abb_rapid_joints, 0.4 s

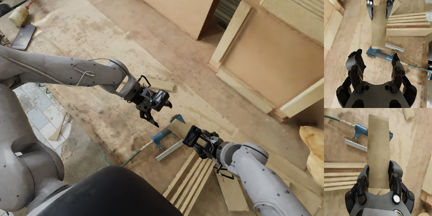R joints 42 -69 -54 -100 -7 -27 4, 405 -8 141, 3 58 -81, 98 15 14, 54. L joints -39 -23 54 -111 27 -33 6, 382 153 174, 18 -80 -58, -98 -16 -8, 78. Camera 205 4 915, 25 22 -94, 66 -75 0
T_ROB_R: MoveAbsJ [42.1,-68.8,-53.7,-100.5,-7.0,-27.3,4.5], vmax, fine, tool0;
T_ROB_R: g_MoveTo 53.6;
T_ROB_L: MoveAbsJ [-39.1,-23.1,54.2,-111.3,27.5,-33.2,6.0], vmax, fine, tool0;
T_ROB_L: g_MoveTo 77.7;

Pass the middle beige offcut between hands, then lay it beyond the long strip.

T_ROB_R: MoveAbsJ [41.3,-70.1,-52.8,-99.5,-6.7,-27.4,4.7], vmax, fine, tool0;
T_ROB_R: g_MoveTo 13.0;
T_ROB_L: MoveAbsJ [-37.6,-23.4,52.6,-111.7,26.8,-32.4,5.2], vmax, fine, tool0;
T_ROB_L: g_MoveTo 78.4;
